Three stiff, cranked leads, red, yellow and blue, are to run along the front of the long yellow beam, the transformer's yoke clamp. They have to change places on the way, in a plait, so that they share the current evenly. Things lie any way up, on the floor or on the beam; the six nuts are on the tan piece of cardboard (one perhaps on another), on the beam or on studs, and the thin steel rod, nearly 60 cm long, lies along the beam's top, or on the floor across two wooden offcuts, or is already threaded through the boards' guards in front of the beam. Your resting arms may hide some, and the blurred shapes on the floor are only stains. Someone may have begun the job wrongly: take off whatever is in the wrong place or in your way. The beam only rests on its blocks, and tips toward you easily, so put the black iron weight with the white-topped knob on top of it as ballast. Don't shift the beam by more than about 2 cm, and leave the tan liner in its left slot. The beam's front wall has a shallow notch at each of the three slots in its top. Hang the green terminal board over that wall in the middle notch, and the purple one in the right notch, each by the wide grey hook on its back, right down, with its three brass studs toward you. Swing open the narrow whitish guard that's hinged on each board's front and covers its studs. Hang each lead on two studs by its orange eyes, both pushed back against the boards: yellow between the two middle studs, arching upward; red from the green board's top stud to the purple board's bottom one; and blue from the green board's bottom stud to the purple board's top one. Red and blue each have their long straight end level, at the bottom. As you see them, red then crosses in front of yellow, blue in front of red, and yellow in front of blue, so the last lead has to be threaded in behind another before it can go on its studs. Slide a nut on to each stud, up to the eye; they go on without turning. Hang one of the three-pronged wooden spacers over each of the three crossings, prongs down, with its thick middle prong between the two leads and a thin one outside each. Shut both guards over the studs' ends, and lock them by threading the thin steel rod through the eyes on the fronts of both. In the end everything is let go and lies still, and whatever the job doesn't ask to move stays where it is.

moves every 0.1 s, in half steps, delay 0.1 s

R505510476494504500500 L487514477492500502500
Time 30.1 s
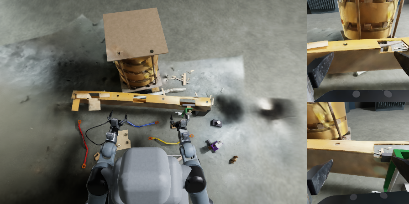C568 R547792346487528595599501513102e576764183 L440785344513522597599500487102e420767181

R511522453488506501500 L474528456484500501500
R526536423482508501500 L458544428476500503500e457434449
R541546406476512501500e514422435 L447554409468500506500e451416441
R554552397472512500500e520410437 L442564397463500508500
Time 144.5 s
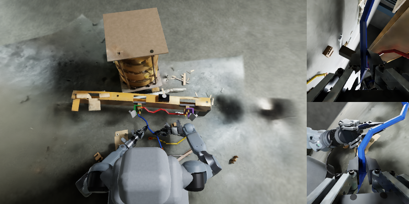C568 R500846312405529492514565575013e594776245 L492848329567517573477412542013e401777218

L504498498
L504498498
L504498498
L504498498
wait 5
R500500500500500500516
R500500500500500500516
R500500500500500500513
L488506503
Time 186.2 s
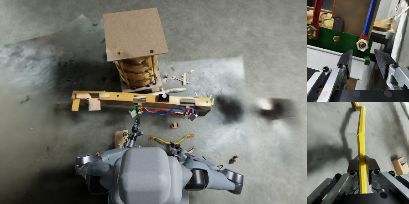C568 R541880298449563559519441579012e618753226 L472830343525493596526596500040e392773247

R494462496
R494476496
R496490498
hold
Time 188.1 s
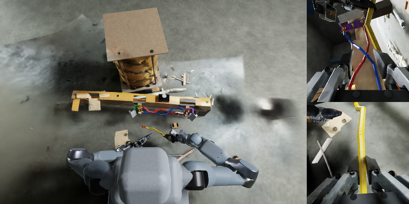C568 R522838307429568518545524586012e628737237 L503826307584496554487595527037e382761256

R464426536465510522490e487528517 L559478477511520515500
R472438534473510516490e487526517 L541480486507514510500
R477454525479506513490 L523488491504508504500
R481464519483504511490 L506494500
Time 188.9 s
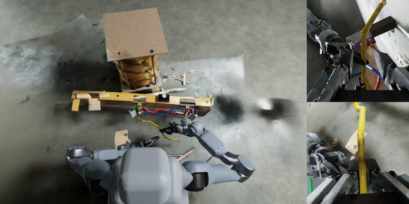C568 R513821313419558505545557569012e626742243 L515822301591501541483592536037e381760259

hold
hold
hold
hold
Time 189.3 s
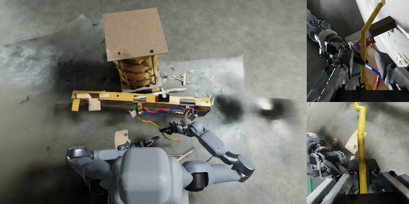C568 R513821313419558505545556569012e626741243 L515822301591501542483591536037e381760259

hold
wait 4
L520502507500502502500
L535504512502504502500
L543498514
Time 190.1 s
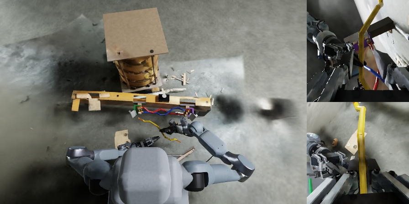C568 R513821313419558505545556570012e626741243 L516823302591502541482591536037e382761259

L533500512502504500500
L520500507
L516498509e509512490
L518498507e509514486
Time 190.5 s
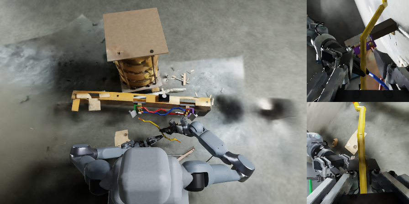C568 R513821313419558505545556570012e626741243 L522823303592502539482591538037e385763261

L518498509
L518498507
L516500505
L516498507
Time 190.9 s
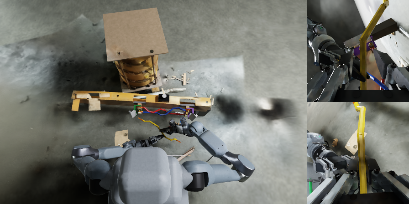C568 R513821313419558505545556570012e626741243 L525823305592502539482591538037e387765260

L514498507
L508496504502500500463
L504496502502500500463
L502496504502500500476
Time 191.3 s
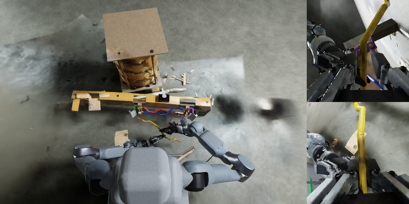C568 R513821313419558505545556570012e626741243 L527824305592502539482591538018e388766261

L502496504500500500489
L502496504500500498489
L502498502500500498489e502504492
hold
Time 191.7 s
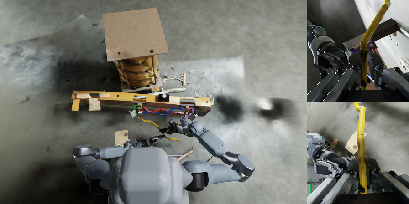C568 R513821314419558505545556570012e626741243 L527823305592502538482591538012e388766261

hold
hold
hold
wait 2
R500500500500498500516
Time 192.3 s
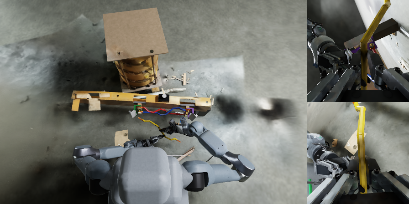C568 R513821314419558505545556570012e626741243 L527823305592502539482591538012e388766260

R500500502500498500516
R500500502500500500513
R502502506e504494506
R504502506
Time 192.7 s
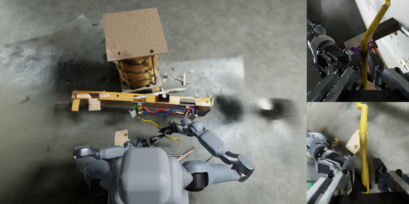C568 R513820313418558504544557570026e626741243 L527823306592501539483591538012e388766260

R506502506
R518492505
R528484504
R542472500
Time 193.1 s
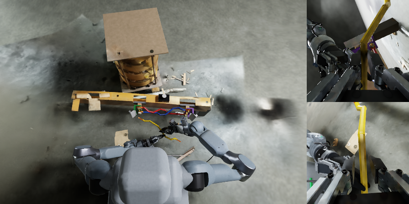C568 R515819313419558505544556570027e627739244 L527823306592501539483591538012e388766260

R550464497
R540474498
R522486499
R506494496e506478506
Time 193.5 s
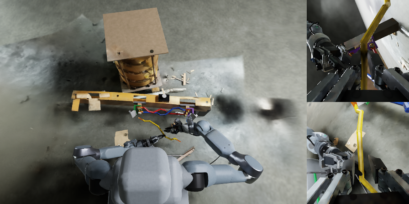C568 R523814313419558505544556570027e630730242 L527823306592501539483591538012e388766260

Re506484508
hold
hold
hold
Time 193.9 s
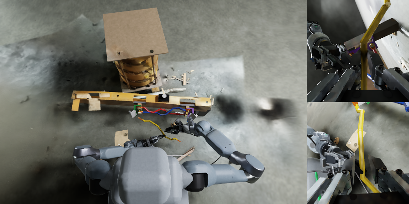C568 R524814313419558505544556570027e631728243 L527823306592501539483591538012e388766260

hold
hold
hold
hold
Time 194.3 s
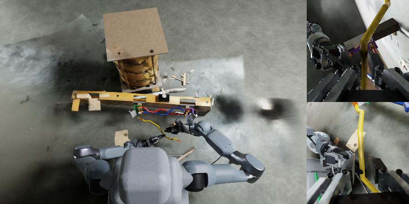C568 R524813313419558505544556570027e631728243 L527823306592501539483591538012e388766260

R512512507506506506500
R523524511511514513500
R543552510513522519500
R553564511519526523500
R561578512521530525500
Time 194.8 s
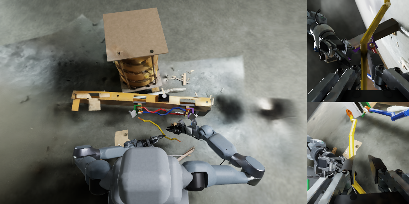C568 R528817318414546521545553572027e631729240 L527823306592501539483591538012e388766260

R561580512520532529500
R565582514520532529500
R567582514520532527500
R561572516519528523500 L488472503502498502490
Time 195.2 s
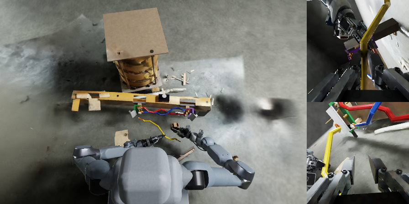C568 R539829322413519546549551571027e624744234 L527823306592501539483591538012e387766260

R553566513517524519500 L476446507
R543550514513520513500e431582488 L469402514502498502490
R533540514508516508500e438564492 L469374518502496504490e433434482
R524520507504510504500 L481350523496494500490e439434479
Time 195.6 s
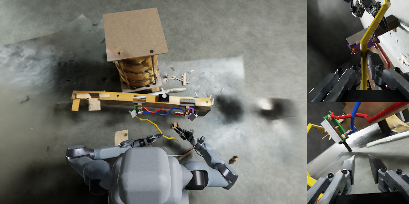C568 R547838324419503558552550570027e612762231 L522816306592505540479590537012e381760259

R512510503 L495342524488492497490
L526348532478488493490
L552354539471486488490
L592390543465488484490
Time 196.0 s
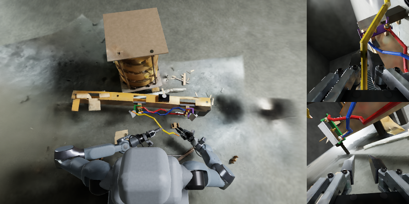C568 R550841326421500562554549568027e608765231 L521786314587512547475594522012e373750258

L617422553463486482490
Re488510493 L623470561465486480490e622602545
Re488510491 L620504567471488480490e630596531
L598540568477490485490
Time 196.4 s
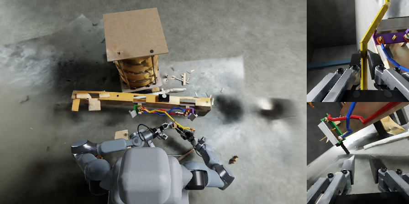C568 R550841326421500562554549568027e607766230 L544775324585514551487599494012e390764267

L583546563483492489490
L557544547488494493490
L542532534494496494490
L521520519
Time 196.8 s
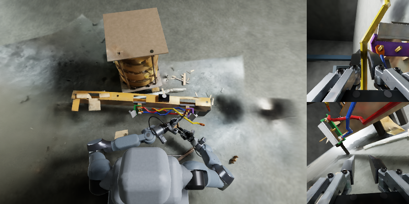C568 R550841326422500562554549568027e607766229 L559782334583513554496599483012e408775271

L508506508
L502496502
L502496500
L502496500
L502496500
hold
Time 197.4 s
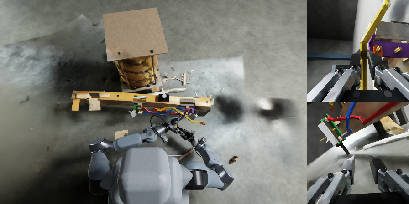C568 R550841326422500562554550568027e607766229 L561784336583513554497598482012e411776271

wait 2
L486508507
L469518514
L457530524498500504490
L457530524
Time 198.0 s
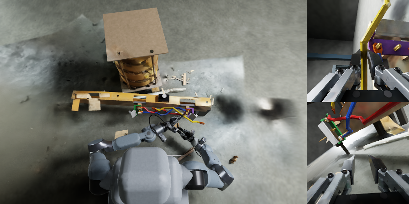C568 R550841326422500562554550568027e607766229 L558786337584512553497598482012e408775270

L459524522500498502490
L457526520500494502490
L457532514498494502490
L457532512496492500490
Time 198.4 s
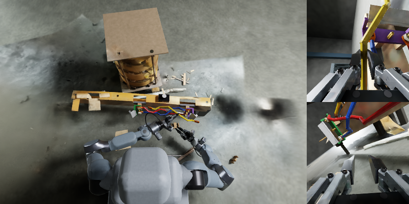C568 R550841326422500562554550568027e607766229 L550790341583513555496598481012e403773268

L455530513498486500490
L455530513500480502490
L459526510502478502490
L466518506504480502490
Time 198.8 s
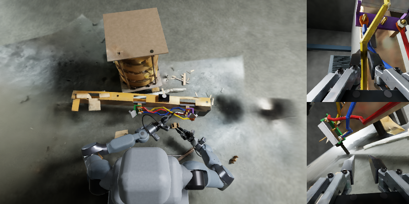C568 R550841326422500562554550568027e607766229 L541796343576514564499598480012e401774263

L472514502504484502490
L486508499502492502490
L488506499504496500490e503510476
L486504503506496500490e503510474
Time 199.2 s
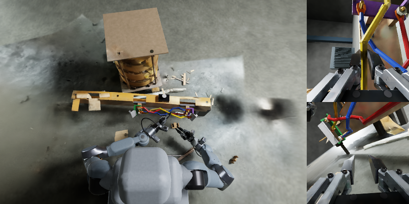C568 R550841326422500562554550568027e607766229 L537798344570513571499599483012e401775259

L484510503504494500490
L484506505504494500490
L484506503504494500490
L482506505504496500490
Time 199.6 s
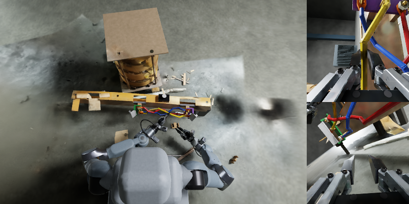C568 R550841326422500562554550568027e607766229 L534798345567510573500599486012e401777255

L488506503
L492506504e501504486
L496504500e503506486
L498504500
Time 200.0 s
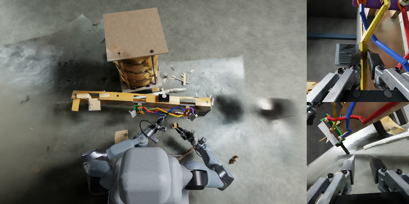C568 R550841326422500562554550568027e607766229 L532799345566509574500599488012e401777253

hold
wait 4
L498500498508500500490
L498502496514500501490
L498508492514500501490
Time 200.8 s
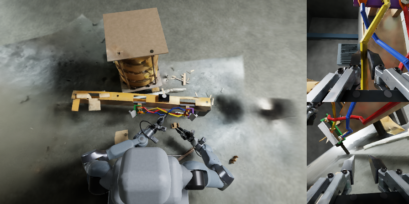C568 R550841326422500562554550568027e607766229 L532798345566506575500600492012e401777252

L498508492514500501490
L498506500508500500490
L498506508e509506488
L500498508e507506488
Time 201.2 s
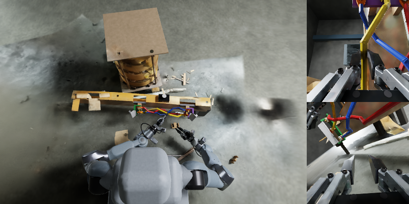C568 R550841326422500562554550568027e607766229 L532799344567501575500600500012e402778252

L498494506
L500504504
L500510504
L500506508
